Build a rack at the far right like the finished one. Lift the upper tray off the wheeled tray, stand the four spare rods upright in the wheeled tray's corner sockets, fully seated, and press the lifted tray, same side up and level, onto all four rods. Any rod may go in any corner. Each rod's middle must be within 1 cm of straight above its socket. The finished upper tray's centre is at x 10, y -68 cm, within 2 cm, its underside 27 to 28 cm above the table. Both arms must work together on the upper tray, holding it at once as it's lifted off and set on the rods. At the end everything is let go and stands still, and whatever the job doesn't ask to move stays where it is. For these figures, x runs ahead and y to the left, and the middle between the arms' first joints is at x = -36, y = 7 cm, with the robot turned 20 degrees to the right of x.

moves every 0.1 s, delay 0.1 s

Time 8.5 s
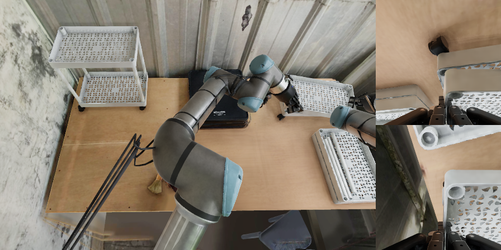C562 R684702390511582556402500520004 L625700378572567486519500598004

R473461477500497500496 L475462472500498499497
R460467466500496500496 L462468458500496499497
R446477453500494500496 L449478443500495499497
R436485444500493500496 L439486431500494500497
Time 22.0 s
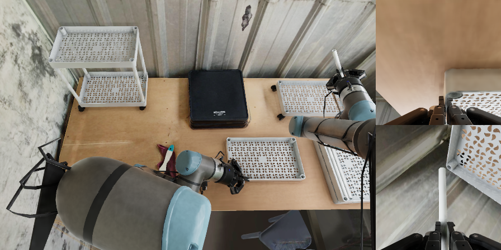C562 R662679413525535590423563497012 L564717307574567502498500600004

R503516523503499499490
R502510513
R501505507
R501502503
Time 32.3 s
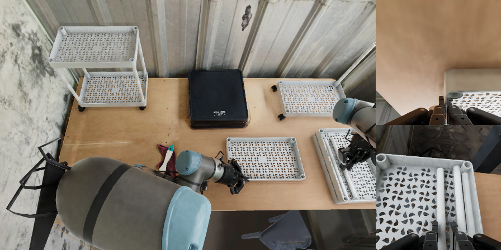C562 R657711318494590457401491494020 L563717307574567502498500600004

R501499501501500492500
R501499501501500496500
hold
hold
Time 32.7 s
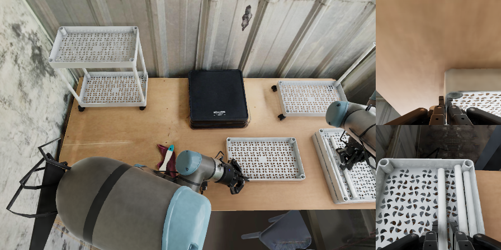C562 R657710318502590457400499494020 L563717307574567502498500600004

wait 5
R500502500
R500503500
R500505500
R500507500
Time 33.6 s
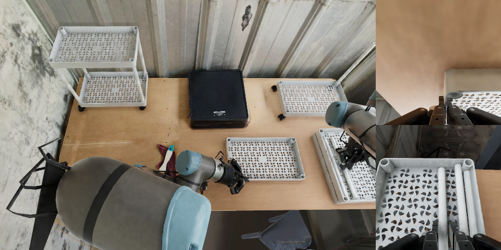C562 R658710319503591458400500494020 L563717307574567502498500600004

R500506499
R500505499
R500504499
R500503499
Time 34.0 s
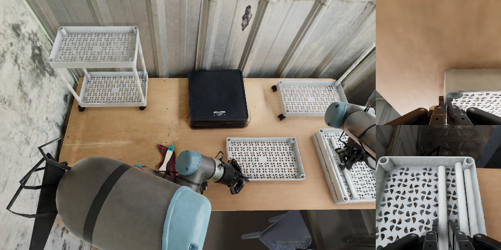C562 R658711319503591458400500494020 L563717307574567502498500600004

R500502499
R500502499
hold
hold
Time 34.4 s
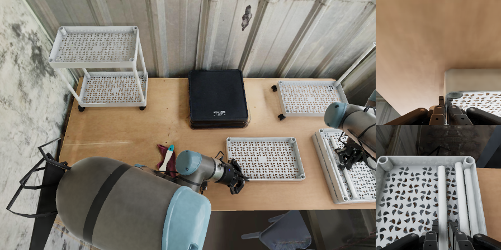C562 R658712319502591458400500494020 L563717307574567502498500600004

hold
hold
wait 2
R500499500500500500480
R500499500500500500480
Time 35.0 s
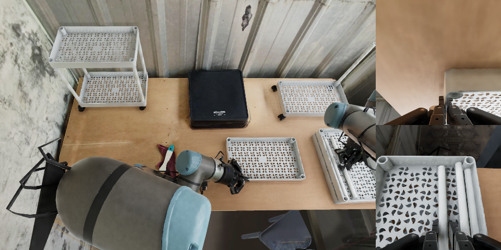C562 R658712318502591458400500494020 L563717307574567502498500600004

R500499500500500500480
hold
R500499500500500500488
R500499500500500500488
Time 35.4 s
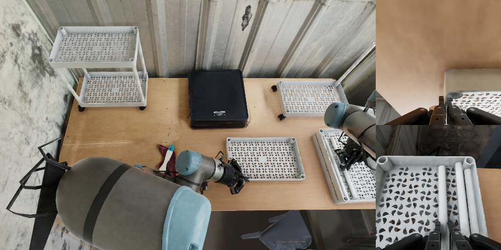C562 R658712318502591458400500494012 L563717307574567502498500600004

R500499500500500500488
R500500501
R500500501
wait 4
R500497500
R500494500
R500480502
R499467504502501501490
R496453519507503503490
R493443534513505505490
R488441558523509509490
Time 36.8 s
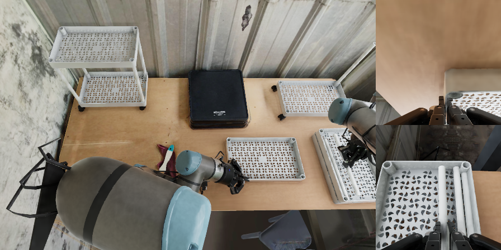C562 R657705320501591460400499495012 L563717307574567502498500600004

R484442578531512512490
R481447593538515515490
R479451602543516516490
R479455604546517517490
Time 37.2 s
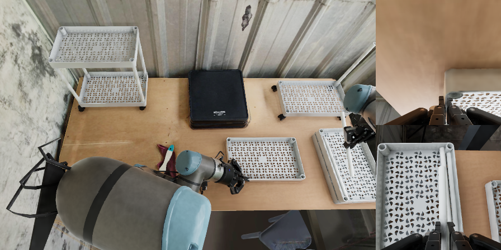C562 R653692337490598482401490503012 L563717307574567502498500600004

R479458604547518518490
R479462600548518518490
R478466595548518519490
R478473591547518519490
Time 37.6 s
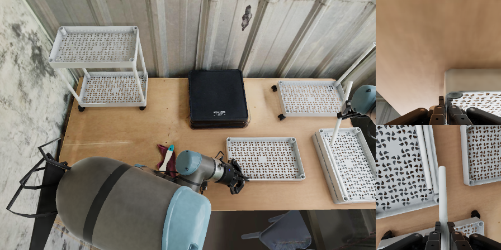C562 R648682363476594523404473511012 L563717307574567502498500600004

R477477587547518519490
R476483584547517519490
R474488581547517519490
R472497578544516518490
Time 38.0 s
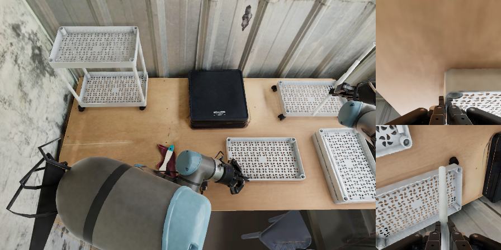C562 R643676385469573561412454511012 L563717307574567502498500600004

R470503577542515517490
R469512575534512514490
R469519573527509511490
R473523561518506508490
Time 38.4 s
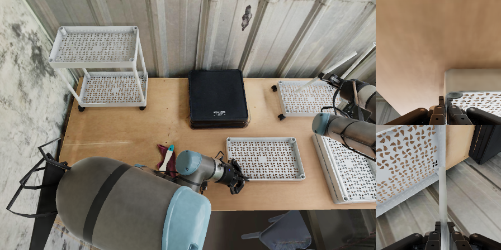C562 R636676404470544585420440503012 L563717307574567502498500600004

R478526551510503505490
R485523535505502503490
R490519523
R494514513
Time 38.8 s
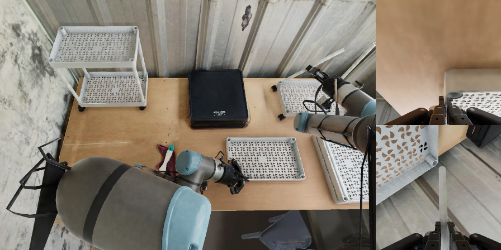C562 R631681417472532590423436499012 L563717307574567502498500600004

R497509507
R498506503
R499504502
R499503501
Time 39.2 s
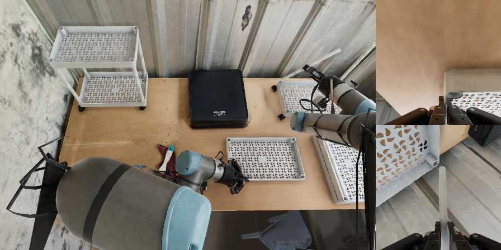C562 R630683419472532591424436499012 L563717307574567502498500600004

R499503500
R499503500
R499502500
hold
hold
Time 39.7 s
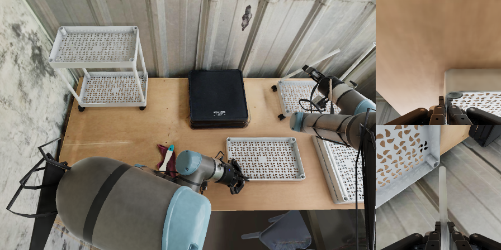C562 R630683419472532590424436499012 L563717307574567502498500600004

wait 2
R500502500
R500503500
R501506500
R501508501
R502508501
R503507501
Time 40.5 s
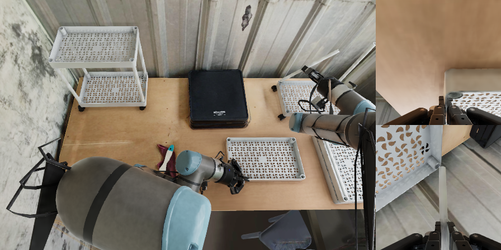C562 R630685419472532590424435499012 L563717307574567502498500600004

R504506501
R504505500
R502501500501500496490
R499498500501500492490
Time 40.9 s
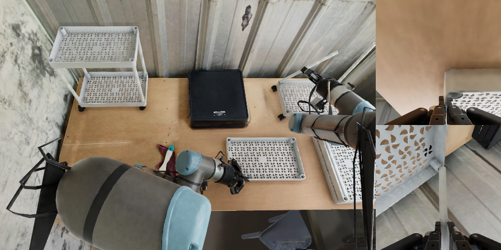C562 R630687420472532590424435499012 L563717307574567502498500600004

R491493500501500483490
R483489500500500476490
R477486500500500471490
R473485500500500468490
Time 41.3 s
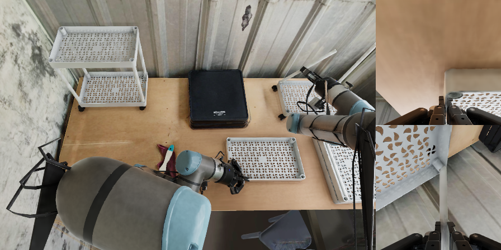C562 R628686420476534591417445499012 L563717307574567502498500600004

R472487499500500468490
R472489499500500469490
R473492499500500471490
R473494499500500472490
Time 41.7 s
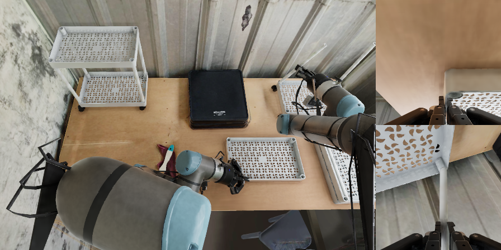C562 R622683420485539591405468499012 L563717307574567502498500600004

R474496499500500474490
R475498499500500475490
R480500499500500480490
R485502499500500485490
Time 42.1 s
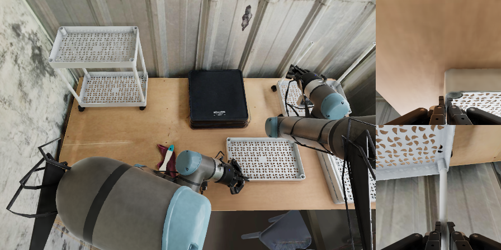C562 R616683420494541591401490499012 L563717307574567502498500600004

R491503500500500491490
R495503500500500495490
R497502500
R499502500
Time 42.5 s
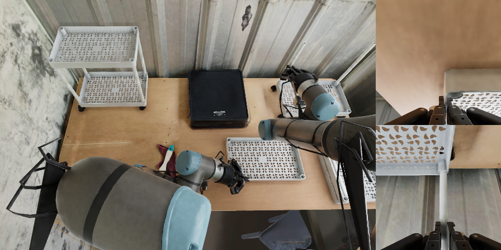C562 R613683419498542591400499499012 L563717307574567502498500600004

hold
hold
hold
hold
R500500500500500499514
